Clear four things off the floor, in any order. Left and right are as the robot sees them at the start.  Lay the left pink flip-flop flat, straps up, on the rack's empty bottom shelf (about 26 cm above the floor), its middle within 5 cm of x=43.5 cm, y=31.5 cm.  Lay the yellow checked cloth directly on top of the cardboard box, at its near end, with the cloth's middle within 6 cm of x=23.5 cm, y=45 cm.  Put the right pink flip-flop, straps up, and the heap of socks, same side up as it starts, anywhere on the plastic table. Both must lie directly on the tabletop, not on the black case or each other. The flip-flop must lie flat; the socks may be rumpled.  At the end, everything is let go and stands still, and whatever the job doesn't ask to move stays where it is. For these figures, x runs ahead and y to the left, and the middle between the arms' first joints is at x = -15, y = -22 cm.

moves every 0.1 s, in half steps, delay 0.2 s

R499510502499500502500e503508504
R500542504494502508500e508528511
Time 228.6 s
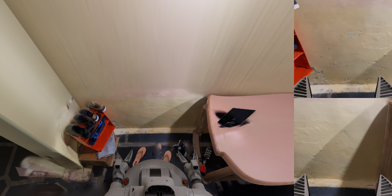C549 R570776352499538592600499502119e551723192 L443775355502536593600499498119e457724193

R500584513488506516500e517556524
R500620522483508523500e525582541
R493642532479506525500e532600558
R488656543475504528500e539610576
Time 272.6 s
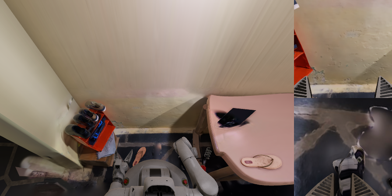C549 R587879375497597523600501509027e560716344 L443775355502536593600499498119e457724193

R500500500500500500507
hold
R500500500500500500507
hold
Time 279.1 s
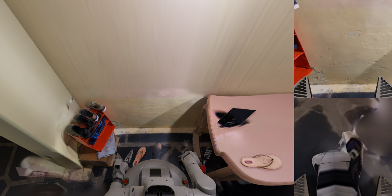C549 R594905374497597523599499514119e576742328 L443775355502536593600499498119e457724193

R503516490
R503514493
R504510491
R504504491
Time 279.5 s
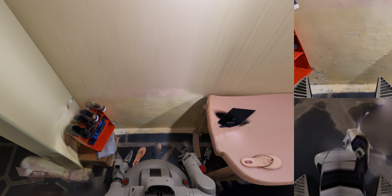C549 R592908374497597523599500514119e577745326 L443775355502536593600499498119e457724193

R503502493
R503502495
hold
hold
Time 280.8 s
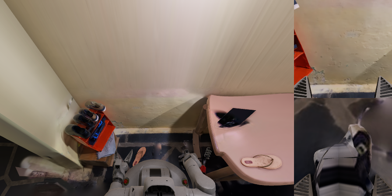C549 R592909372497597522599500514103e578746325 L443775355502536593600499498119e457724193

R502502496500500500494
R502502496500500500494
R501500498500500500494
R500500500500500500494
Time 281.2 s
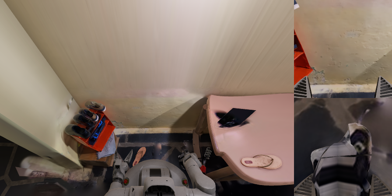C549 R592909373497597523599500514095e578746324 L443775355502536593600499498119e457724193

R499500502500500500494
R498498504500500500494
R501500498500500500494
R503500499500500500494
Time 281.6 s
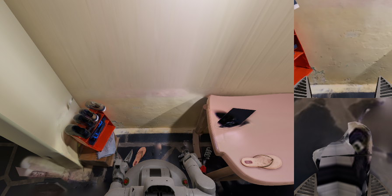C549 R592909373497597523599500515085e578746324 L443775355502536593600499498119e457724193

R499500502500500500494
R499500502500500500494
R501500498500500500494
R501500498500500500494
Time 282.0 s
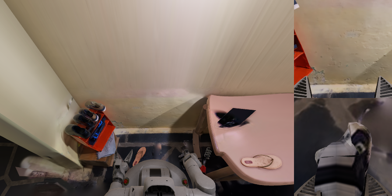C549 R592909373497597523599500515077e578746324 L443775355502536593600499498119e457724193

R500500500500500500494
R498500504500500500494
R499500502500500500494
R502500496500500500494
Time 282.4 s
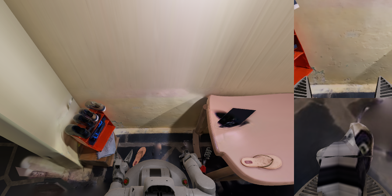C549 R593909372497597522599500514070e578746324 L443775355502536593600499498119e457724193

R502500496500500500495
R499500502500500500507
R497498505
hold
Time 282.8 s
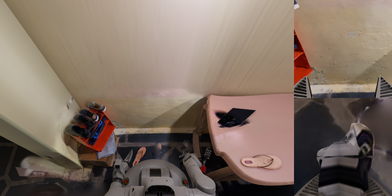C549 R593909372497597522599500514069e578746324 L443775355502536593600499498119e457724193

hold
hold
hold
hold
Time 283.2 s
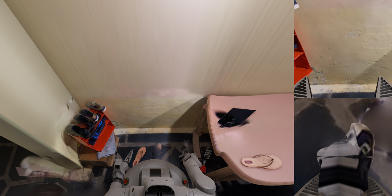C549 R592909372497597522599500514069e578746324 L443775355502536593600499498119e457724193

R500478500
R499458502
R485430513
R477416516
R468406516
R463404518
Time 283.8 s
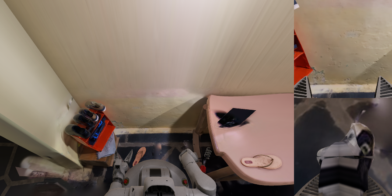C549 R593900370498598521599499514069e569736333 L443775355502536593600499498119e457724193

R463410518
R465418517e476414533
R478452514e498444519
R499474521
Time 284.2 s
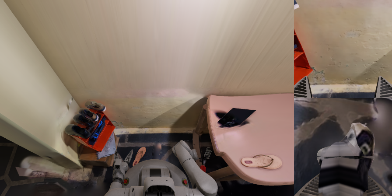C549 R587884370497598521599500515069e558722342 L443775355502536593600499498119e457724193

R504494511
R500498504
R500500504
R500500504
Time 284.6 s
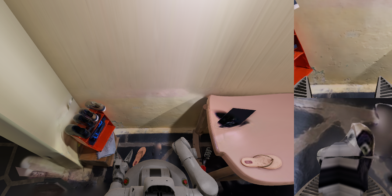C549 R585879372497598522599500514069e558716344 L443775355502536593600499498119e457724193

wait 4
R496492498497514505500
R495484496495526511500
R492472498495534515500
R490466502494536517500e549454513
R488458506494538517500e550446511
R495450515496540513500
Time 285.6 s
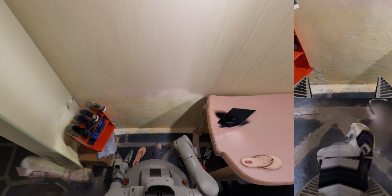C549 R584876372494598521600506500069e561712345 L443775355502536593600499498119e457724193

R494442522495540511500
R491436523496540509500
R493428528496542505500
R493424528494542504500
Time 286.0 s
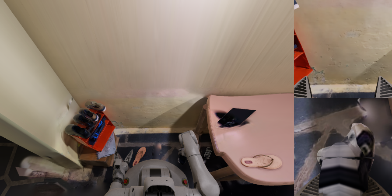C549 R581866375489598519594516471068e568700347 L443775355502536593600499498119e457724193

R492414536496540503500
R491410538496540503500
R490404540496540503500
R491398542499540502500
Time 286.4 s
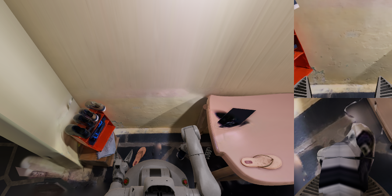C549 R581854379493598519583516447068e570687347 L443775355502536593600499498119e457724193

R489388541499540502500
R489384541499540502500
R488378543501538503500e482408469
R490378540503534504500e480410464
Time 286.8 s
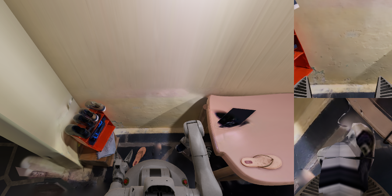C549 R581832388499598518562515423068e570668344 L443775355502536593600499498119e457724193

R493376534503530504500
R493376532505528504500
R489374528506524505500
R489374523506522505500
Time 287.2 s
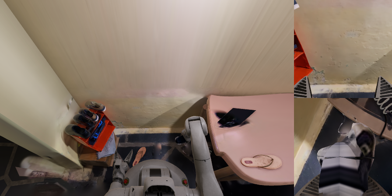C549 R580809394502598519541516410068e567651337 L443775355502536593600499498119e457724193

R488372521505518507500
R487372518505514507500
R487374514506512505500
R486374511506510505500
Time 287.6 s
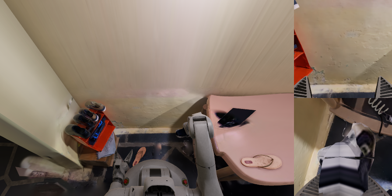C549 R579788398502598521528519406068e567637327 L443775355502536593600499498119e457724193

R485372508506504505500
R484372506507502503500
R488372501508500502500e490454429
R492372498506498501500
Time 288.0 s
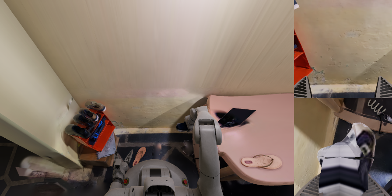C549 R578764399501597523521523405068e567626315 L443775355502536593600499498119e457724193

R499374493507494499500
R503372493508492497500
R520376485508492493500
R532380480509492491500
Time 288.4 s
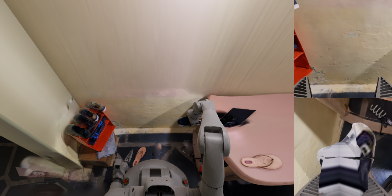C549 R577737398501596527522526406068e566617299 L443775355502536593600499498119e457724193

R556396471507494490500
R574412466505494489500
R573444468502496492500
R562468472500498496500
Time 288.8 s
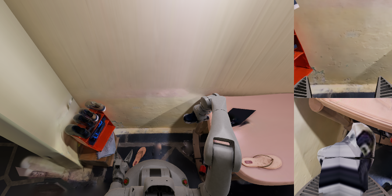C549 R587716393506595531528528408068e567612286 L443775355502536593600499498119e457724193

R559480473498498495500
R540486481
R540492481
R556494476497500496500
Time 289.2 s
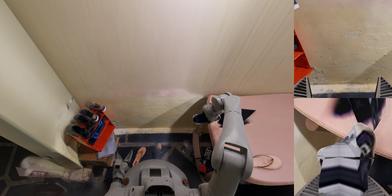C549 R600710387511595531530526408068e572611281 L443775355502536593600499498119e457724193

R564494473
R540498481
R540500481498502499500
R553500477497502496500
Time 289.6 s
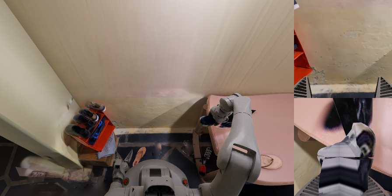C549 R611709383513595529530524408068e576612279 L443775355502536593600499498119e457724193

R566504469495502496500
R541504480
R540506481496502500500e504502511
R554508475496504498500e505504513
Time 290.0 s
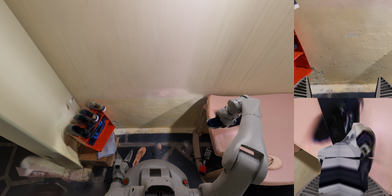C549 R622709377516595527528522407068e580612278 L443775355502536593600499498119e457724193

R562510472495504497500
R540508481
R542510478495502497500
R554512470495504497500
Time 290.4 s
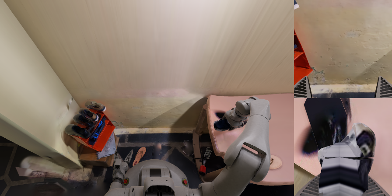C549 R633710372518595524526519405068e582613279 L443775355502536593600499498119e457724193

R563514466495504497500
R540512477e507504514
R539512479496504500500e504506520
R550514475492506498500
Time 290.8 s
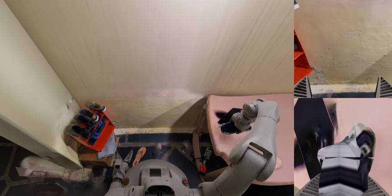C549 R645711367521596521523516404068e586615279 L443775355502536593600499498119e457724193

R559516469492506498500
R541514475494504499500
R539518474494504499500
R550522469494506499500
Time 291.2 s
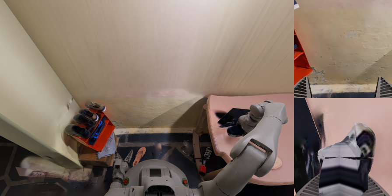C549 R655713362523596516519512403068e589616282 L443775355502536593600499498119e457724193

R560526462492508498500
R539520474494506499500e510510525
R527536482490506502500e509514537
R520548490489504504500
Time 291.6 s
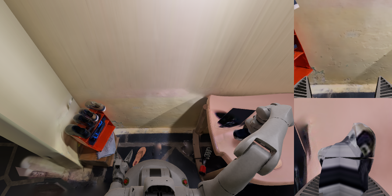C549 R665716355525596511514508401068e594619284 L443775355502536593600499498119e457724193

R522552486489504504500
R518544486492504503500
R511530490495504502500
R507526495
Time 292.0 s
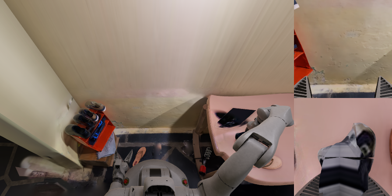C549 R670724353524597505511502401068e597622289 L443775355502536593600499498119e457724193

R503524499e493502519
R499524497e491502518
R494522499
R496518500
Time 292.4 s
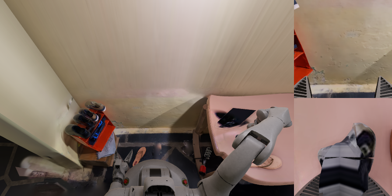C549 R672728352524597503509501400068e598623292 L443775355502536593600499498119e457724193

R499514497
R498514499
R498516499
R498516499
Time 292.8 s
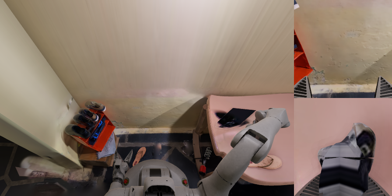C549 R671731352524597503509501400068e598624293 L443775355502536593600499498119e457724193

R496512500
R496506500
R497504501
hold
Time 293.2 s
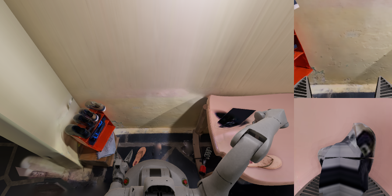C549 R671733352524597503509501400068e598624294 L443775355502536593600499498119e457724193

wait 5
R500500500500500500540
R500500500500500500540
R500500500500500500536
R500500500500500500516
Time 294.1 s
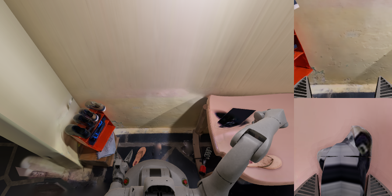C549 R671733352523597503509501400094e598624294 L443775355502536593600499498119e457724193

R500500500500500500508
hold
hold
hold
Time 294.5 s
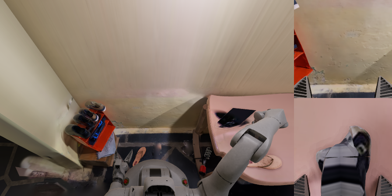C549 R671733352523597503509501400119e598624294 L443775355502536593600499498119e457724193

R501476498502498501500
R500454496
R496422498504498497500
R489406504506496496500
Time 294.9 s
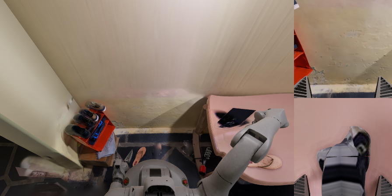C549 R671733352523597503510501400119e598624294 L443775355502536593600499498119e457724193

R478396505507496495500
R470398503508496493500e444466473
R479436501507498495500e458476486
R488474501
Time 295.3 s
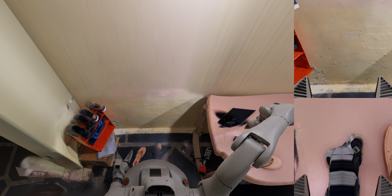C549 R668714352526596506512503401119e593620288 L443775355502536593600499498119e457724193

R496494500
R497496501
hold
hold
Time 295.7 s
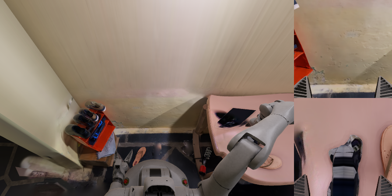C549 R667709352528596508513504401119e588617287 L443775355502536593600499498119e457724193

hold
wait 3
R525512503491498496460
R548522507481496493460
R562536510474494490460
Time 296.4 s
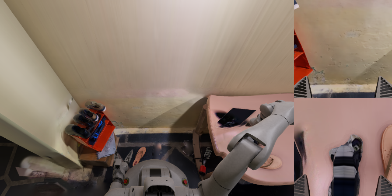C549 R666709352528596508513505401119e588617287 L443775355502536593600499498119e457724193

R564542510474494490481e539556581
R540532504481498493489e519538558
R530536501485498495500
R530538503487498494500
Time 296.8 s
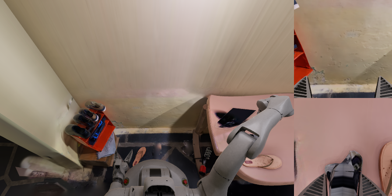C549 R678714354534594496516490402055e596625298 L443775355502536593600499498119e457724193

R530540501487498494500
R523530502489498495500
R515526501495498497500
R507524499
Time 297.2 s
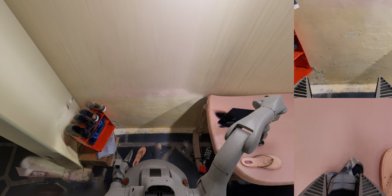C549 R683720355537592489517482403055e599630305 L443775355502536593600499498119e457724193

R504524500e488506521
R504520497e485506522
R499520497
R498518499
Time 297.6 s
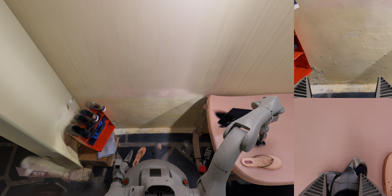C549 R684724355538592489517481403055e598632308 L443775355502536593600499498119e457724193

R502516496
R504514497
R504510497
R502508496
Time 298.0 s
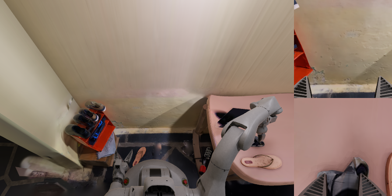C549 R684726355537592488518481403055e597632309 L443775355502536593600499498119e457724193

R502508496498502499509
R502508496498500499509
R502508496498500499519
R502508496498500499515
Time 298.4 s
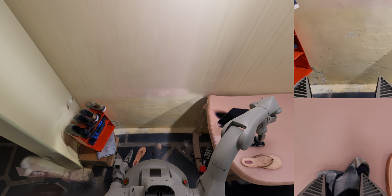C549 R684726355538592488517481403058e597632309 L443775355502536593600499498119e457724193

R502508496498500499520
R504508495498500499514
R504504497498500499508
hold
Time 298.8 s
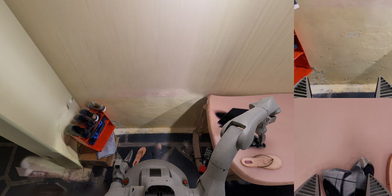C549 R684727355538592488517480404082e597632310 L443775355502536593600499498119e457724193

hold
hold
hold
hold
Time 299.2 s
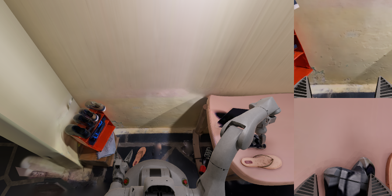C549 R684728355538592488517480404088e597632310 L443775355502536593600499498119e457724193

hold
hold
hold
hold
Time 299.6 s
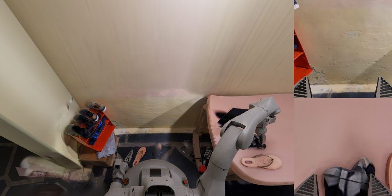C549 R684728355538592487517480404088e597632310 L443775355502536593600499498119e457724193

hold
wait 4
R500476500
R500452500
R476430500509502504531
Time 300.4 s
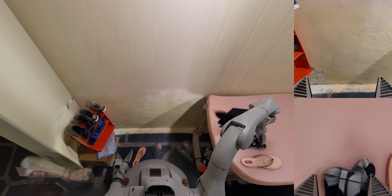C549 R685727354538591487517479404088e597632310 L443775355502536593600499498119e457724193

R456420495516504508531
R453438491514502507517
R463464494511502505500
R472480498509502504500
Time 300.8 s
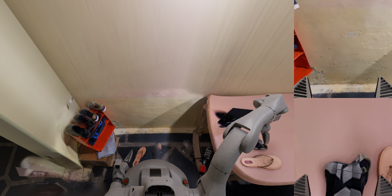C549 R680715354536593491516485402118e595628304 L443775355502536593600499498119e457724193

R479484499509502504500
R482486500508500502500
R485488499506500501500
R490488497504502500500
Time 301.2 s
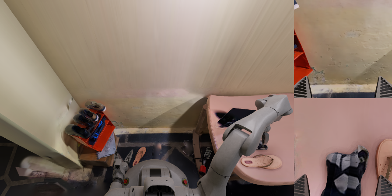C549 R674712353533594495516490402119e592623300 L443775355502536593600499498119e457724193

R493488497505502503500
R492490498
R488492497
R490494497504500502500
